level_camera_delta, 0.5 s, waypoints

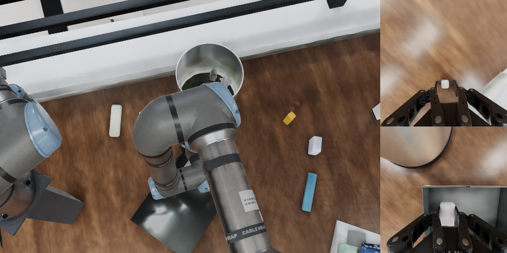R 21 1549 307, 0 100 0, 82 0 -57, 40. L -592 1581 472, 1 100 0, -85 0 52, 44. Camera 1597, 0 96 27, 100 0 0

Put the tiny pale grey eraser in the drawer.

R486520478500500500460 L501495500500500500456
